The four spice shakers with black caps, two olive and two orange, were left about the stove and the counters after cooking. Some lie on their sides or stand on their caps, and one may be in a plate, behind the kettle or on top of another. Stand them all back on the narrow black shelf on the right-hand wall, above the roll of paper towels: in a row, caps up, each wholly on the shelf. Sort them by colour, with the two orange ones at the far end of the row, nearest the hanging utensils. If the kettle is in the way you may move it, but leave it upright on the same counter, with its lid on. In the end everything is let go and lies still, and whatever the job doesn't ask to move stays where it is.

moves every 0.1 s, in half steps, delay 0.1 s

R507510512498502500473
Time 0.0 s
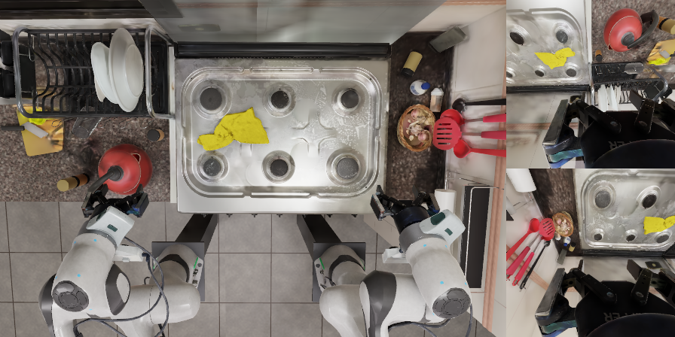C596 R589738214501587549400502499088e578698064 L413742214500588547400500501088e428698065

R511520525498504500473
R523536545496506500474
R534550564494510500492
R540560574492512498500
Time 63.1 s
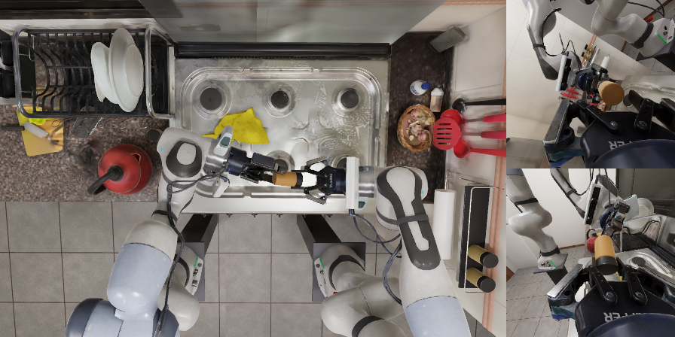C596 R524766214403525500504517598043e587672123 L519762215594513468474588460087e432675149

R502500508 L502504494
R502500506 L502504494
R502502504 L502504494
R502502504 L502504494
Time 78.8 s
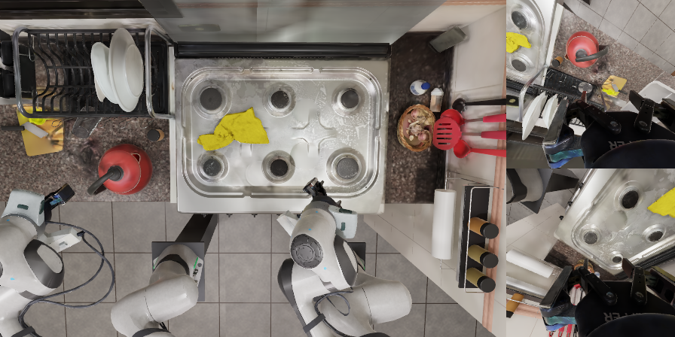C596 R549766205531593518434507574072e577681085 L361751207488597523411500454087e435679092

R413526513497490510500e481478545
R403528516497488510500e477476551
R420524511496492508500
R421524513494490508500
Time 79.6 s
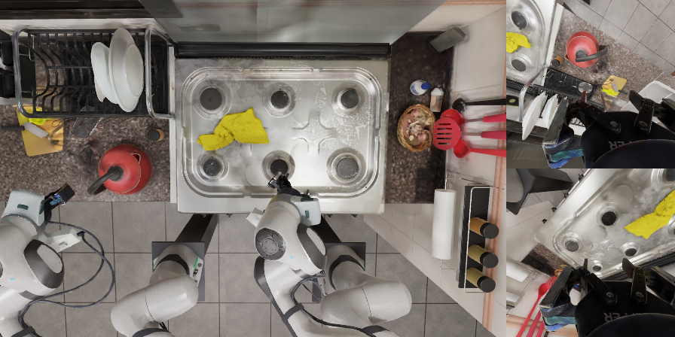C596 R526773211525594522422506563072e572675100 L361751207488597523411500454087e435679092

R417526513496490508500
R409526517496488508500
R427522514498490506500
R427522518498490504500
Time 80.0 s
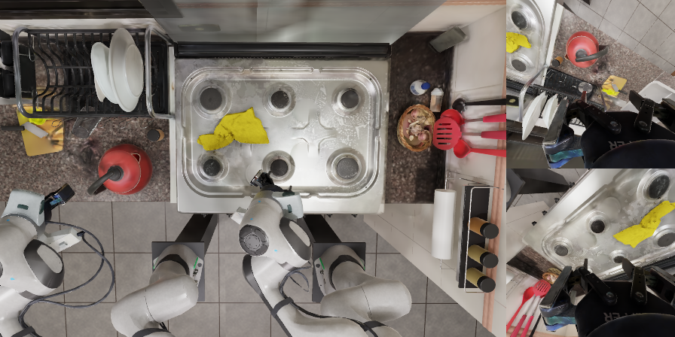C596 R513776212520595523418504557072e569673108 L361751207488597523411500454087e435679092

R427522524500488502500
R417524527500486502500
R433522524500490502500
R431524526500490502500
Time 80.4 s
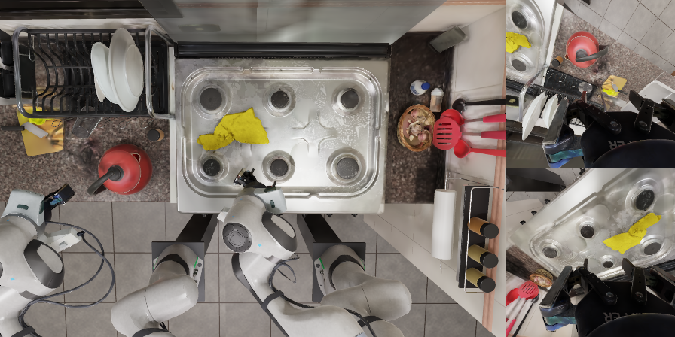C596 R501780215518595524413503550072e566672118 L361751207488597523411500454087e435679092

R430524530500488502500
R420526533502486502500
R435520528500490502500
R433522528500490504500
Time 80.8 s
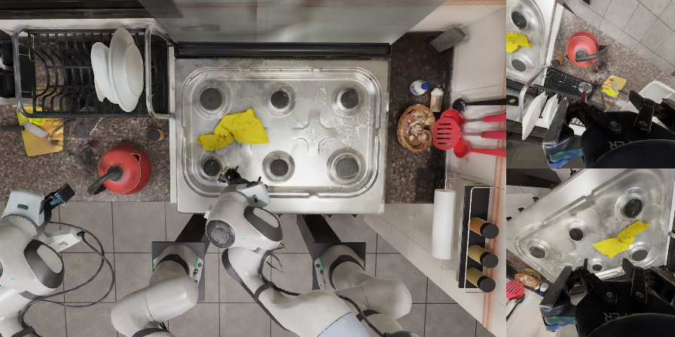C596 R490783217515595526410503543072e563672128 L361751207488597523411500454087e435679092

R430524532500490504500
R422526534502488502500
R435522528502490502500
R429524526500490502500
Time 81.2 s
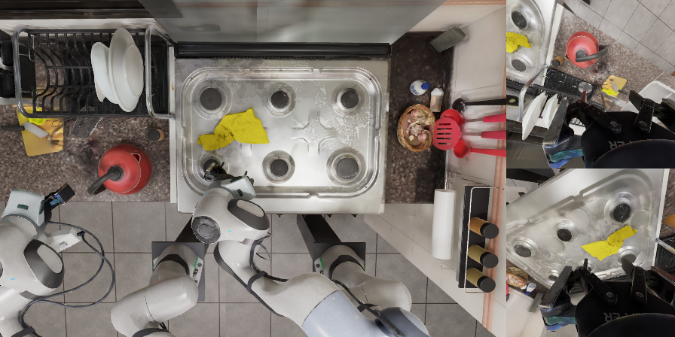C596 R480787221512595528407502536072e560674139 L361751207488597523411500454087e435679092

R423524528500488502500
R416526529502486502500
R429522522500488502500
R429526522500488502500
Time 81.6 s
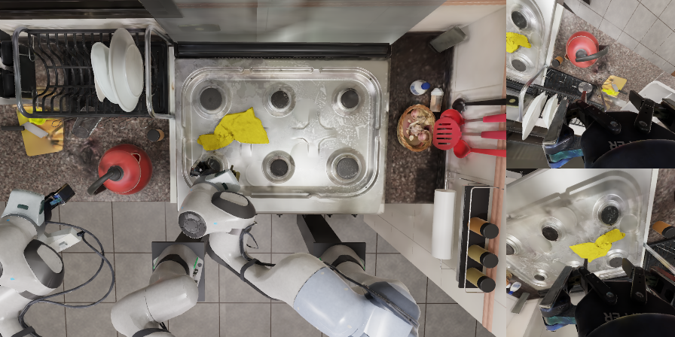C596 R468791224509595530404500528072e556678150 L361751207488597523411500454087e435679092

R427524526502488500500
R419526529504486500500
R435520524502490498500
R433524526502490498500
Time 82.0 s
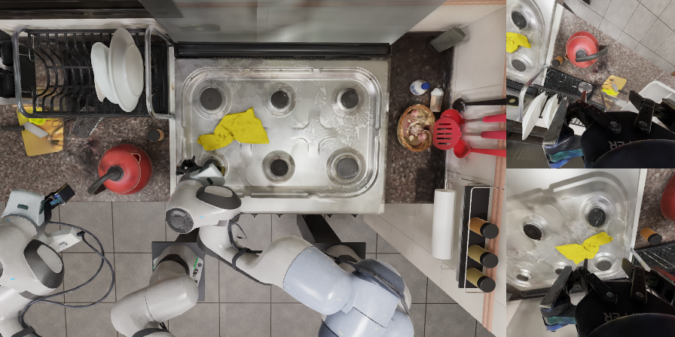C596 R456795226505595531402499520072e551683159 L361751207488597523411500454087e435679092

R432524530504490498500
R424526532504486498500
R437520528504490498500
R435522528504490496500
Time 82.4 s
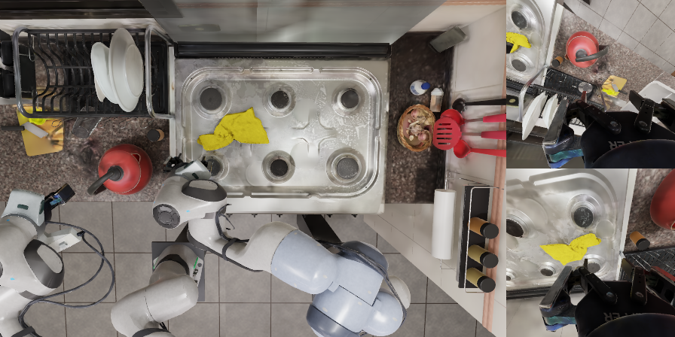C596 R445800229502595532401498513072e545690166 L361751207488597523411500454087e435679092

R432522532506488496500
R424524534506484496500
R438518530504486496500
R436522532504484496500
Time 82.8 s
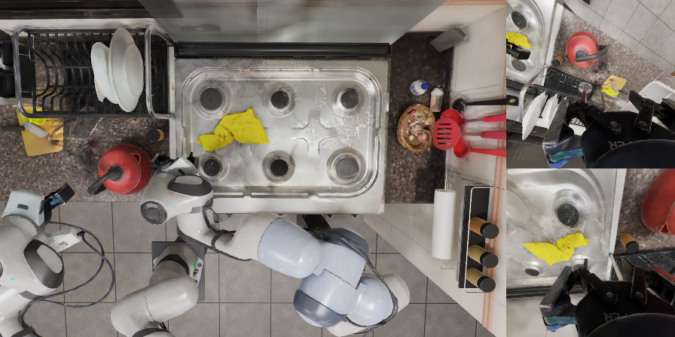C596 R434805231500594534400498507072e538698171 L361751207488597523411500454087e435679092

R432524536506482496500
R424526538506480496500
R436520532504484496500
R436524532504484494500
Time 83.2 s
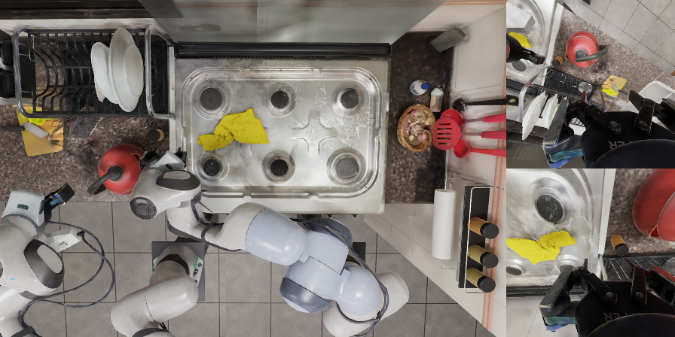C596 R424810234497593536400497500072e531706175 L361751207488597523411500454087e435679092

R438522534506484494500
R440522533506484496500
R446518531506484496500
R456514529506486496500
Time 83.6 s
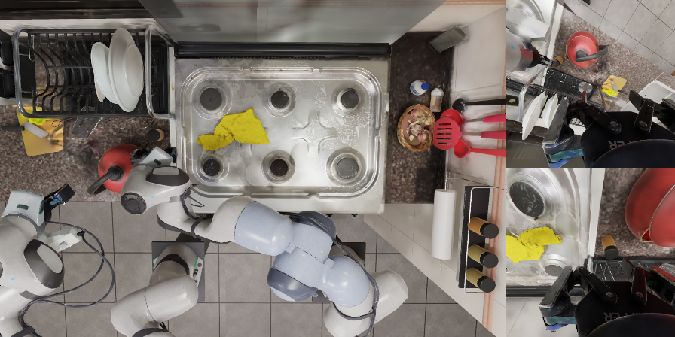C596 R415816237496593537400498493072e525715176 L361751207488597523411500454087e435679092

R471502526504490496500
R479500523504492496500
R485496521504494496500
R489496521504494496500
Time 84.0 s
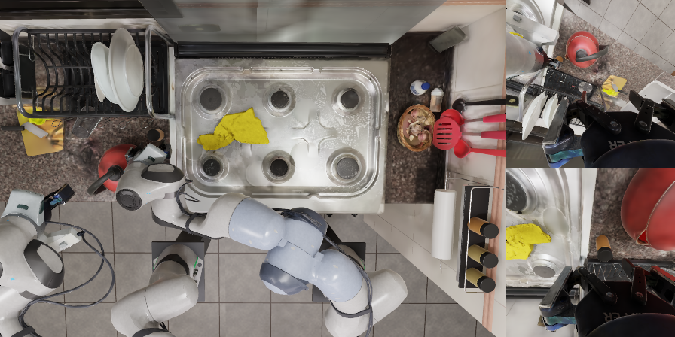C596 R411819239495593537400498491072e522721177 L361751207488597523411500454087e435679092

R489498519504494496500
R489498517504494496500
R489498517504494496500
R489498517504494496500
